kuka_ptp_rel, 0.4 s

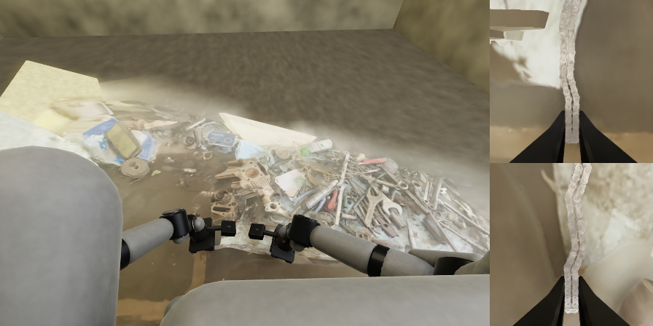R joints -9 23 -52 -88 -22 50 -37, 395 -42 16, 5 20 -98, 96 -29 -1, 11. L joints -16 38 -49 -80 -22 19 -46, 422 168 18, 1 -24 -97, -100 -4 0, 12. Torso joints 36. Base. Camera 61 59 765, 70 -1 -71, -2 -100 -1

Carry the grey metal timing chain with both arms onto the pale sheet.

R: PTP_REL {A1 0.06, A2 -0.12, A3 0.08, A4 0.03, A5 0.00, A6 0.00, A7 0.07}
R: GRIP(28.9)
L: PTP_REL {A1 -0.06, A2 0.16, A3 -0.06, A4 -0.25, A5 0.12, A6 -0.01, A7 0.05}
L: GRIP(28.7)
